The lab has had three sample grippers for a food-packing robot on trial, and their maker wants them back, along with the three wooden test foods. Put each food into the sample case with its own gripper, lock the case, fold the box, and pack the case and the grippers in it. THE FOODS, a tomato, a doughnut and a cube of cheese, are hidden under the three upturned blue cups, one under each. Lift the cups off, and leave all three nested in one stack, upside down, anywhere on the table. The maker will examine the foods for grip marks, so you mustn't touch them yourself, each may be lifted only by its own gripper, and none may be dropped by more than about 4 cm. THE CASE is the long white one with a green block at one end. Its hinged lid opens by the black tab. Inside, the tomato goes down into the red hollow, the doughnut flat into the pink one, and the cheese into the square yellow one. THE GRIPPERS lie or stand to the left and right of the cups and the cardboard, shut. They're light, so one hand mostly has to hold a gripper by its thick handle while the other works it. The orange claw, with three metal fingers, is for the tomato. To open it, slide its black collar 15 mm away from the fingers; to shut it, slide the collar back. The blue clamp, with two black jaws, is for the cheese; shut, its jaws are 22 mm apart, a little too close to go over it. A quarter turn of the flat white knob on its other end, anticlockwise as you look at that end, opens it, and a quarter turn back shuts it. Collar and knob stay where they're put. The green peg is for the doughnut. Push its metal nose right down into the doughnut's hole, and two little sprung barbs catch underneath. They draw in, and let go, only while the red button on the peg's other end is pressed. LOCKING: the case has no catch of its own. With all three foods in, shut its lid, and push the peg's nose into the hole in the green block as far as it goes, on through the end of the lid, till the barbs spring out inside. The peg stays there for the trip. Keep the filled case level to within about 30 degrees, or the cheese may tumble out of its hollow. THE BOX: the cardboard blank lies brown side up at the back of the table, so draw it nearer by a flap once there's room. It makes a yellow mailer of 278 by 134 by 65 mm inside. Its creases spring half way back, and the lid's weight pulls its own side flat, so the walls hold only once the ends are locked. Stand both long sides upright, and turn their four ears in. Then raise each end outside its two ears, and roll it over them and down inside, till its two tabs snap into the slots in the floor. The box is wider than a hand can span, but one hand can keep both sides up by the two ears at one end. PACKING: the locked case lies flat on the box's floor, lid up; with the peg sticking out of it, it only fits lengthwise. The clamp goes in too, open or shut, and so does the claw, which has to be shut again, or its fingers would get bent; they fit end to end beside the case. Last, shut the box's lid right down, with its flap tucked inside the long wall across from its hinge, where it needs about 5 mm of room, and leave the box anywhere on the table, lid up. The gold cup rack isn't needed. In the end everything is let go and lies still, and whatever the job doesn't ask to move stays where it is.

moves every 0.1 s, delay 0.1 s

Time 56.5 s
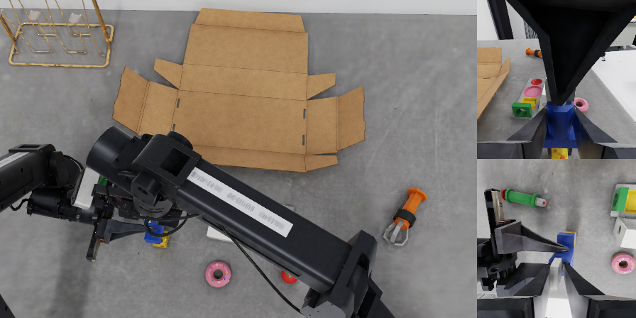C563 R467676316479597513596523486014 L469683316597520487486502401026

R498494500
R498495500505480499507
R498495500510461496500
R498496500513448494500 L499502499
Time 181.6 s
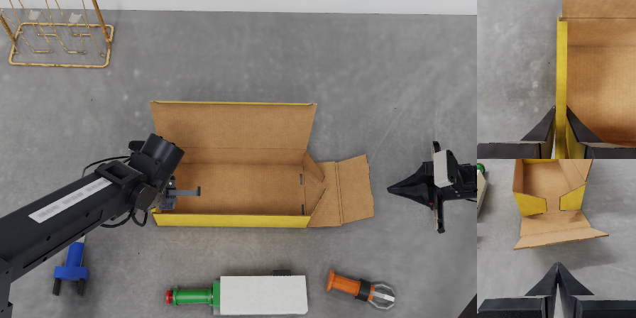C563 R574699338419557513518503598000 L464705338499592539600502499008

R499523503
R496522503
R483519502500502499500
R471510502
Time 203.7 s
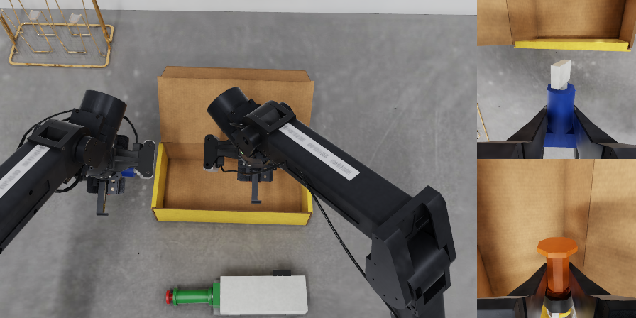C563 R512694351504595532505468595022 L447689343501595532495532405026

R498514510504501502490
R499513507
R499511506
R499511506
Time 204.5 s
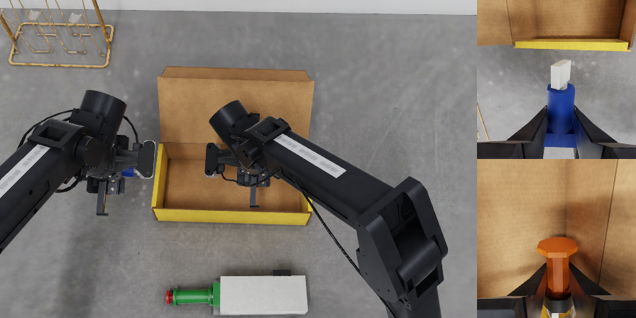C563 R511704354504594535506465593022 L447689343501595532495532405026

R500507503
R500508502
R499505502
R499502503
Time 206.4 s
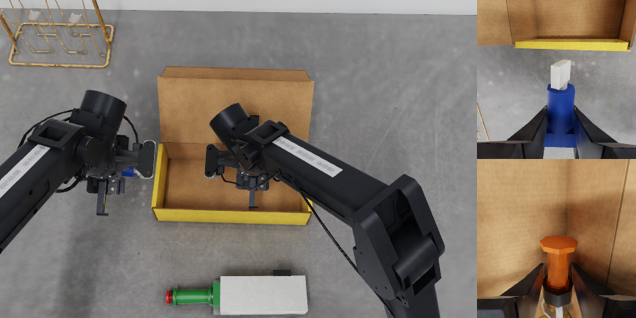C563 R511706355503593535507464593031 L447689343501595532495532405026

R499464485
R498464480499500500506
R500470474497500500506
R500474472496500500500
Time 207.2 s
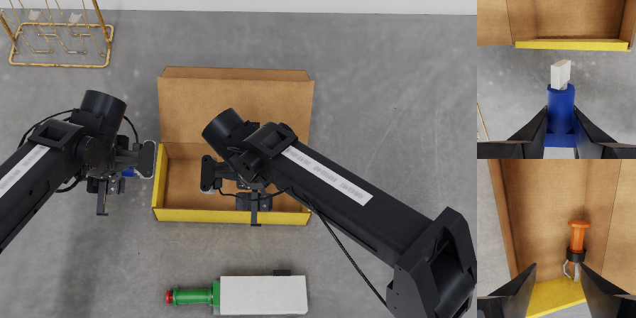C563 R511689337503595530504470595047 L447689343501595532495532405026

R499497459492500501513 L525491505498500500490
R499498460492499501508 L530489506498499500490
R499500459492499501513 L528492505497498501490
R499501459492500501513 L528495505496497502490
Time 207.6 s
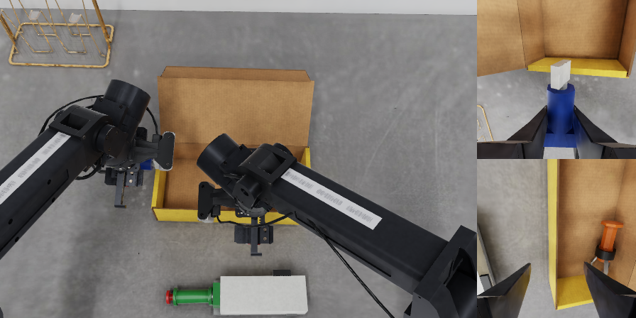C563 R510689323502598521503479598062 L457685345503595531494531405026

R499502459492500501508 L529497505496498502490
R499504460492500501509 L529501505496498501490
R499506460492500501508 L528504505497498501490
R499506463492500501505 L526506505497498502490
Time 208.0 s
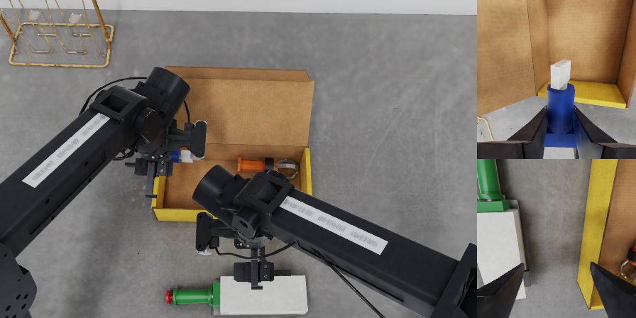C563 R509691309502599512501488599077 L469684348502596527494527404026

R500503475495501502500 L516504503498498502490
R500503480496501501500 L511505502
R499503482497500501500 L510505502499498501490
R498503481496500501500 L511506504
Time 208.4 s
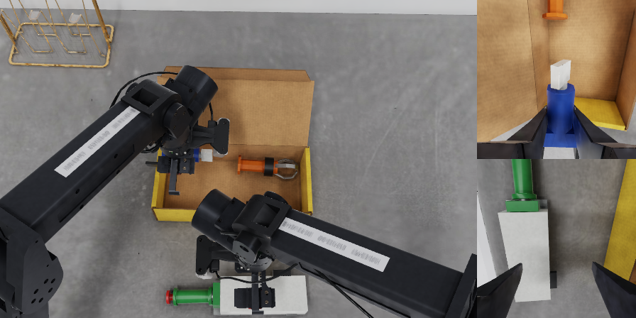C563 R510693299502600506501494600079 L477686349501597525495525403026

R499502484497500502500 L510506502498499501490
R499501487497501502500 L507505502
R499500489 L505504501
R498500491 L505504501
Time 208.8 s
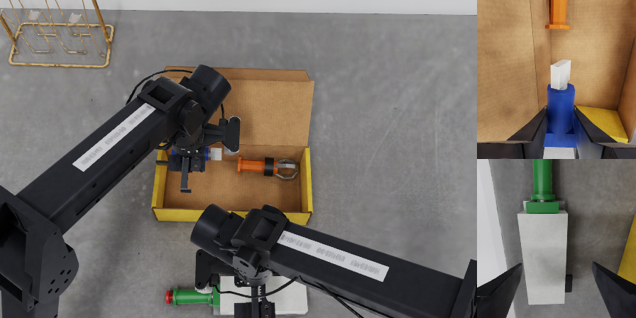C563 R509695294502600502501498600079 L481688350501597523495523403026

R499500491498500501500 L505504501
R499501490 L505504501
R500500491 L504503501
R499499494 L502503501
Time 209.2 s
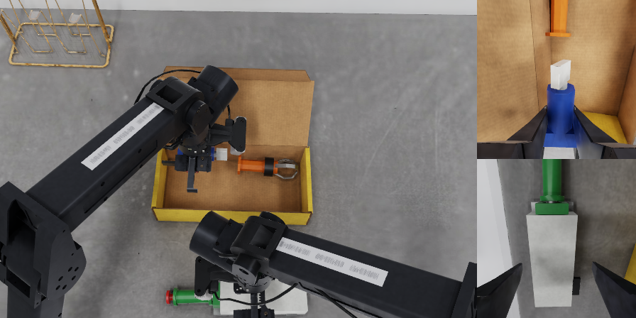C563 R509696292501600501500499600079 L484688351501597523495523403026

R499498497 L499502500
R499498498 L498501500
R500498498 L498501500
R500498497 L498501500
R500498498 L498501501
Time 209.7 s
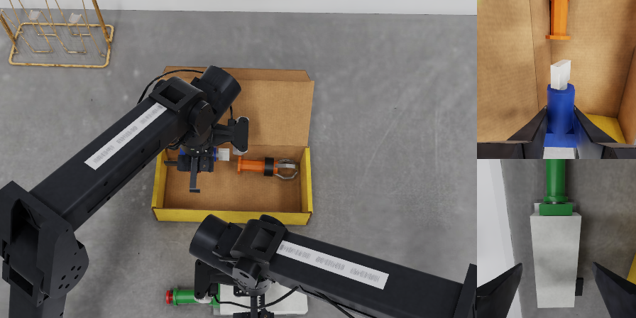C563 R509696291501600501501499600079 L484689351501597523496523403026

L498501501
hold
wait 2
L500515503504499501490
L500527505508499501490
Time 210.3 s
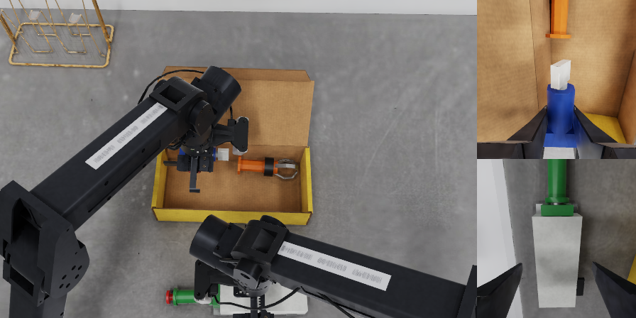C563 R509695291500600501501499600079 L484690351500597523496523403026

L501526506509499500490
L503518508507500498490
L503513509505500498490
L502514507503500499490
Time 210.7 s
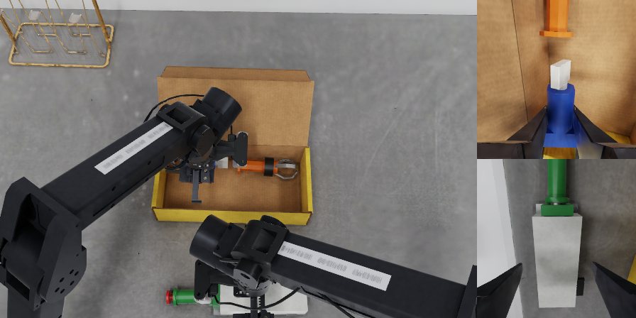C563 R509695291500600501501499600079 L483699352499595530496530405026

L501514505
L500510503
L500508502
L500508502
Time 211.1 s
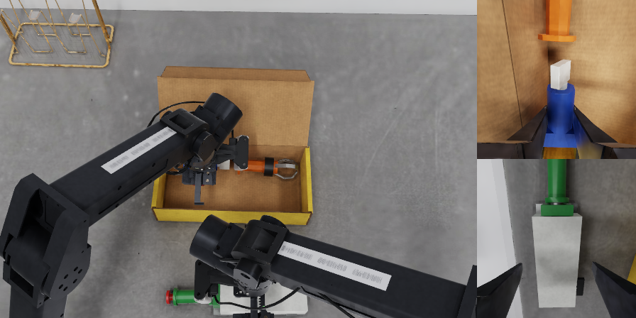C563 R509695291500600501501499600079 L484703353499595531497531405026

L499510501
L499510501
L499509502
L500508502
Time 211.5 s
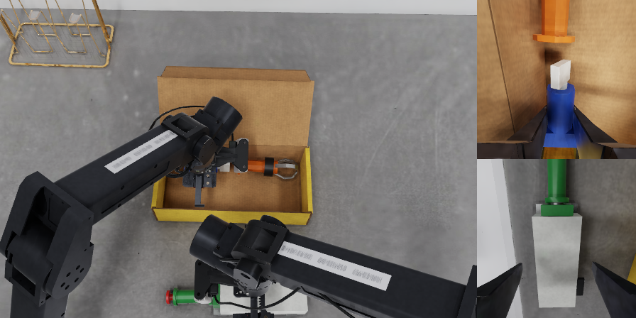C563 R509695291500600501501499600079 L484706353499595531497531405026

L500505501
L499502501
L499501501
hold
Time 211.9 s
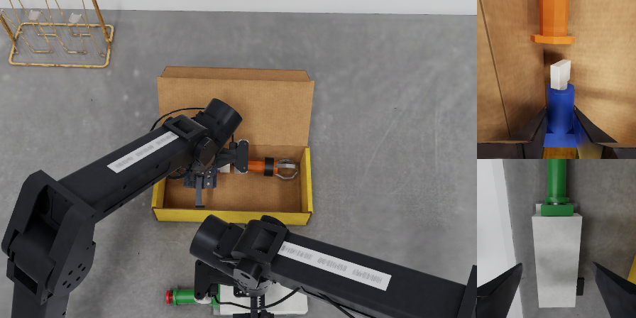C563 R509695291500600501501499600079 L484708354499595531497531405026

hold
hold
hold
hold
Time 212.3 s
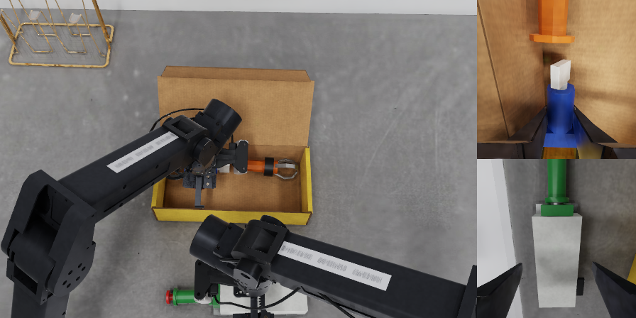C563 R509695291500600501501499600079 L484708354499595532497532405026

R500511500 L500500500500500500514
R500522500499500500500 L500500500500500500508
R499525501 L500486495500500500507
R498523501 L501472490
R498520501 L501461486
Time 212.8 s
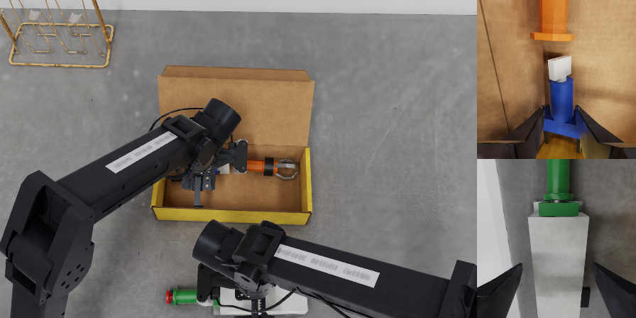C563 R510702290501600499502501600079 L483706353499595532496532405034

R499513501500500500469 L499459489498498494500
R499506501500500500469 L494461492496496489500
R499502500500500500480 L494474495496497490500
R499487500499499500489 L494483499495496489500
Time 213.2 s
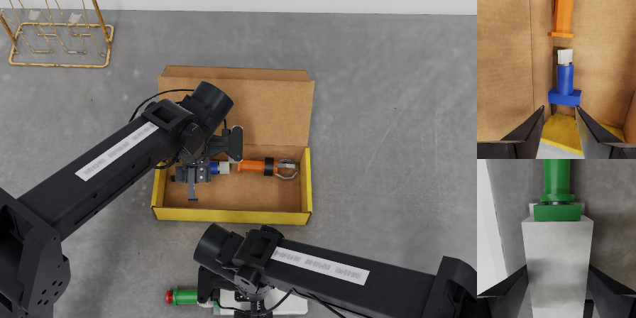C563 R510706291501600500502500600060 L483692351504595532500532405034

R500472500499499500489 L495489501494496487500
R499468500500499500489 L496488502495496487500
R500466504 L495486505496496486500
R501465508 L495487504495496484500
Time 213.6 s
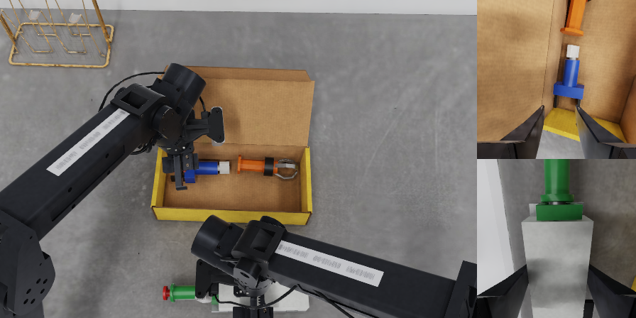C563 R509697291500600499502501600060 L479687353516595527510526404034

R501469509 L497489503495497486500
R501476519500500500490 L496489504496496486500
R502482528 L497489504495496484500
R502487529 L498489503496497485500
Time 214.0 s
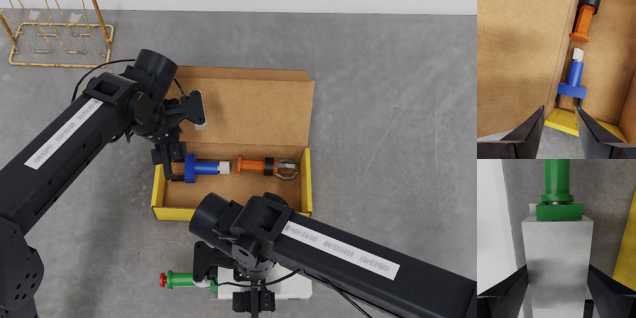C563 R509687296500600499502501600060 L476684355530592524519519404034

R501490531501499500490 L496489504496496485500
R500491532 L497488505496496484500
R499492530501499500490 L499490503496497485500
R500495532 L496491504495496486500
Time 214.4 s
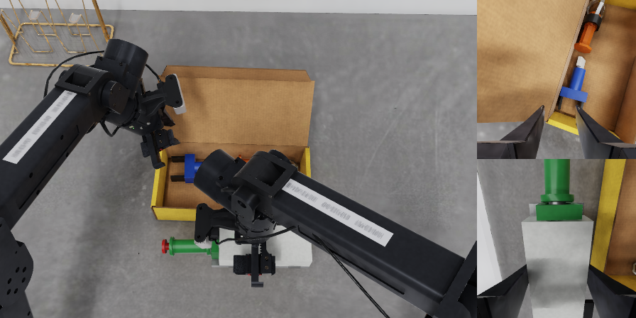C563 R509684307500600499504501600060 L474681357542588522526512404034

R500496534 L496491505495496484500
R500498531500499499490 L497492504495497485500
R500500532 L496492505496496485500
R500502532500499499490 L496493505495496484500
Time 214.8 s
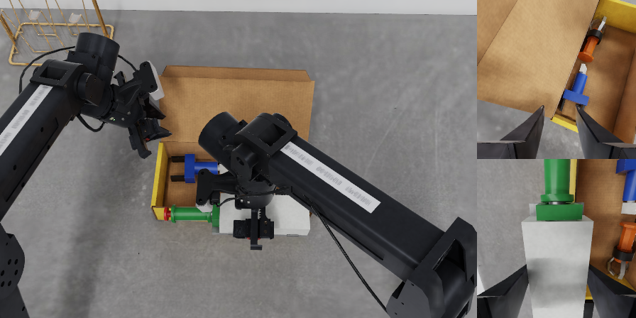C563 R509683321500600500505500600060 L470678360556580521534501406034

R500502530 L498493504496497486500
R500504532501500500490 L496494505495497486500
R500506533 L496494505495496484500
R500507530 L498495504495497485500
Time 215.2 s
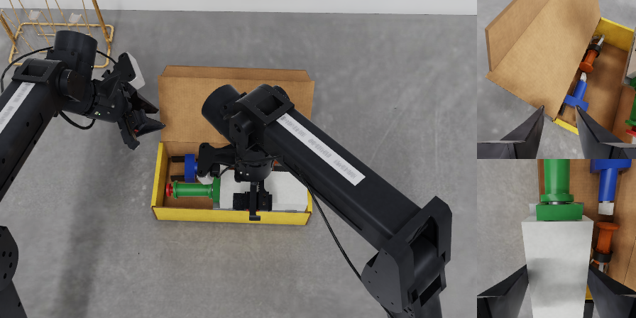C563 R509684333500600501506499600060 L467676362567571522539491408034

R501504516 L495494506495496483500
R501500503 L494494506494496481500
R499498498 L491494508494495479500
R498499500 L491494509494494479500
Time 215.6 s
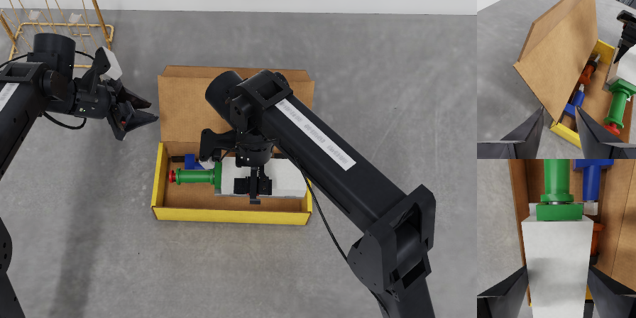C563 R510686339501600501506499600060 L464674365578558523542478412034

R498499500 L497495505496497485500
L498495504496498487500
L497495504496497486500
L496497504495497486500
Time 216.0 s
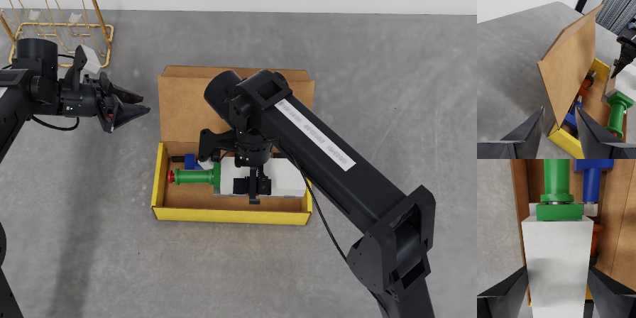C563 R509685339501600501505499600060 L461673368586544526542467416034

L496497503497498490500
L498497502498499491500
L498497503497499490500
L496497504497498489500
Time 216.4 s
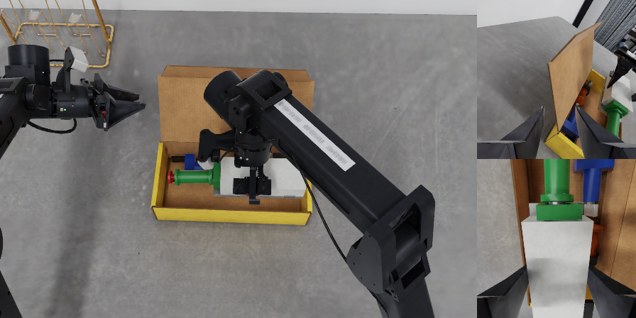C563 R509685339501600501505499600060 L459673370589535528542459419034

L496497504497498489500
L498497502498499492500
L500497501499500495500
L502498499499501497500
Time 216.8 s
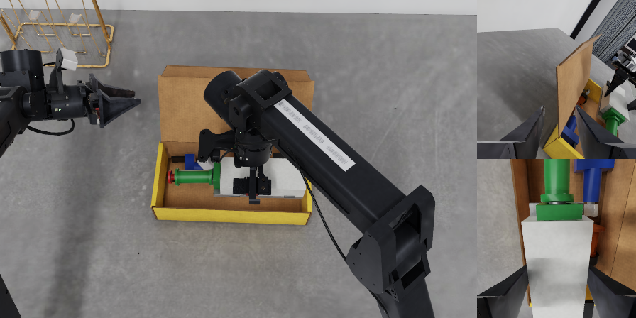C563 R509685339501600501505499600060 L457672371591527530540453421034

L502499498
L502499498
L502499498
hold
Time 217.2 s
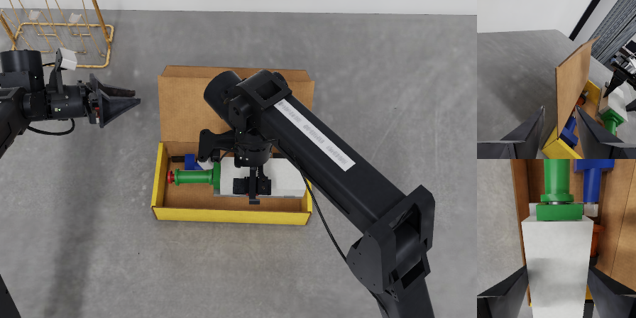C563 R509685339501600501505499600060 L457672371592526530539452421034

hold
hold
hold
R500515501500501500490
R501526501
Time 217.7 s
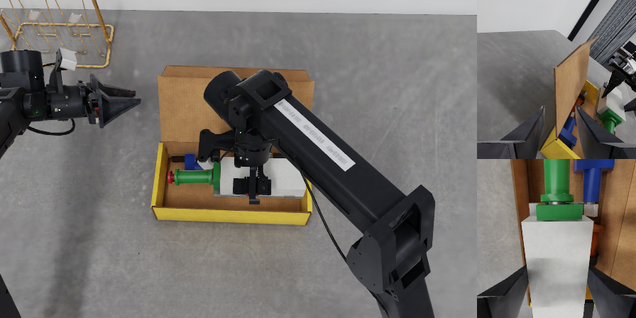C563 R509686339501600500505500600060 L457672371592526529538452421034

R500525502500502500490
R499519504
R499517504
R500517502
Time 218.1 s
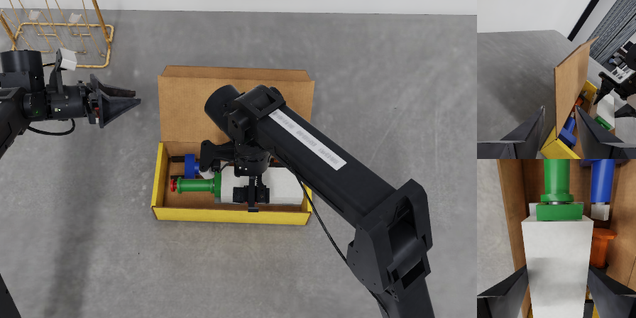C563 R509695339502600500505500600060 L457672371592526529538452421034

R500513502
R500508503
R500507502
R500508501
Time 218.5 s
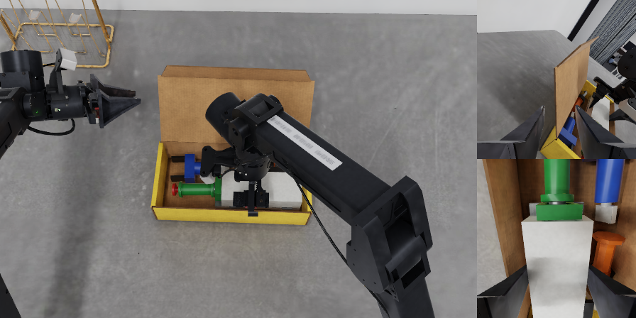C563 R509699339501600500505500600060 L457672371592526529538452421034

R500510501
R500509501
R500509501
R501507501
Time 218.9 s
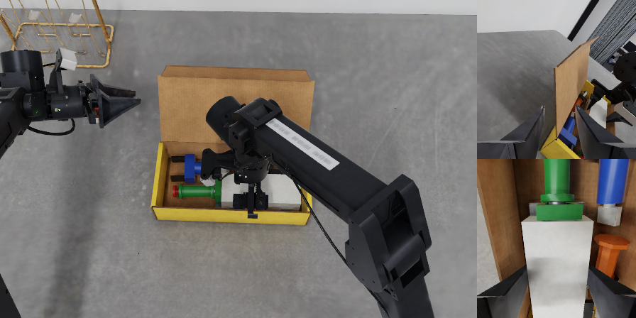C563 R509702339501600500505500600060 L457672371592526529538452421034

R500505501
R500502501
hold
hold
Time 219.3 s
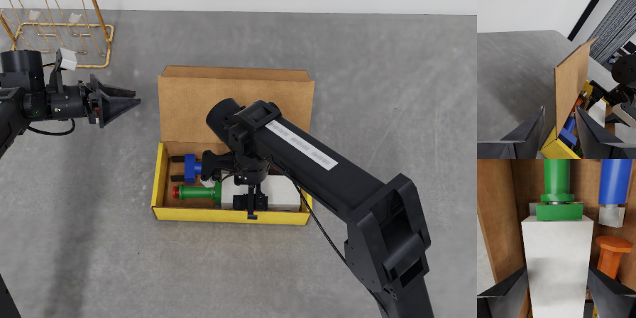C563 R509704339501600500505500600060 L457672371592526529538452421034

hold
hold
hold
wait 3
R500500500500500500514
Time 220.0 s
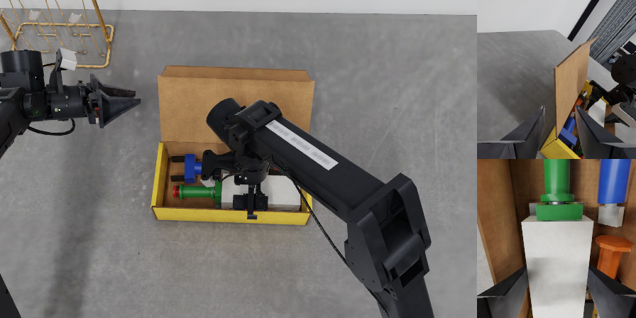C563 R509704339501600500506500600060 L457672371592526529538452421034

R500500500500500500506
hold
hold
hold
